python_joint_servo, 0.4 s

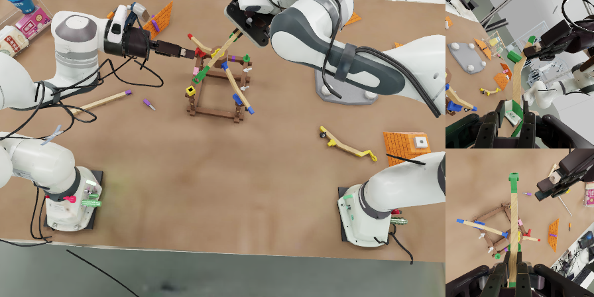R joints 22 -13 28 -110 9 124 -100, 352 -30 482, 23 36 -90, 46 78 43, 12. L joints -11 -31 -19 -152 -101 112 62, 301 103 436, -5 -98 -18, -53 -13 84, 31. Camera -262 -6 1205, 35 0 -94, 5 -100 2
right.servo_j([0.389, -0.226, 0.495, -1.924, 0.163, 2.165, -1.746])
right.gripper.move(0.012)
left.servo_j([-0.199, -0.542, -0.326, -2.651, -1.758, 1.954, 1.086])
left.gripper.move(0.031)

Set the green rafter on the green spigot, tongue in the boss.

right.gripper.move(0.000)
left.servo_j([-0.188, -0.566, -0.298, -2.667, -1.724, 1.925, 1.073])
